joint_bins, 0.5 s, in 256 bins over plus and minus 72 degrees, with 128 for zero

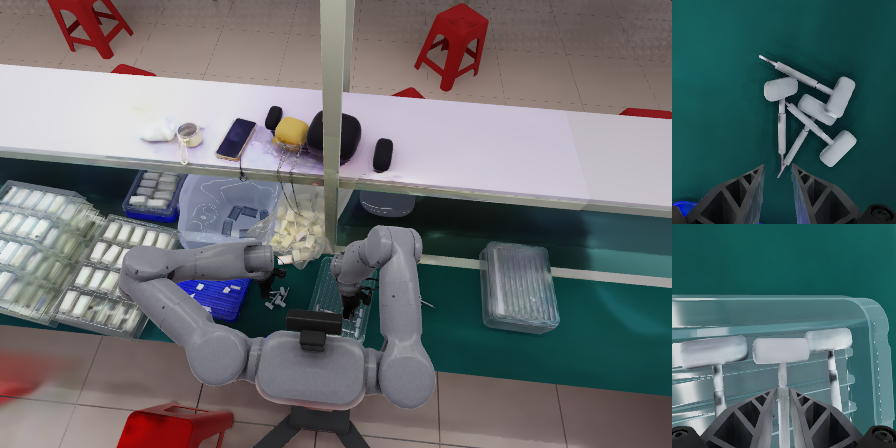R joints 13 -96 -71 -92 -76 -31 -31, 230 -92 24, -44 -12 -89, -89 21 41, 7. L joints -8 -33 43 -115 -47 52 -24, 300 221 73, 0 1 -100, -98 -21 -1, 16. Camera -106 -47 1334, 48 3 -88, 10 -100 1

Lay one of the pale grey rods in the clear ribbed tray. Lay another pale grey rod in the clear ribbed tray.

135 129 129 124 128 127 125 40 137 118 131 137 119 121 141 49
